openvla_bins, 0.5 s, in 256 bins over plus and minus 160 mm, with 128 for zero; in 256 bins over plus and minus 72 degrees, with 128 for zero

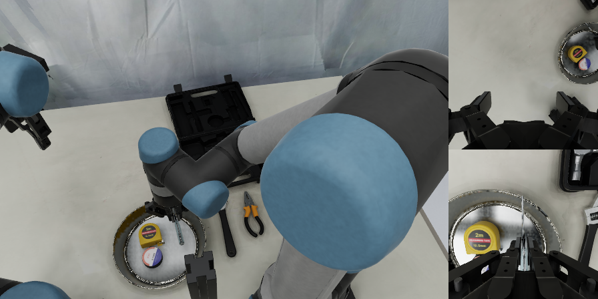R -125 166 885, 0 61 79, 96 -21 16, 8. L -394 -27 705, -1 63 78, 87 38 -30, 85. Camera 883, 1 -61 -80

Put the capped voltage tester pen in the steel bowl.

128 143 146 128 128 128 0 128 128 128 128 128 128 255
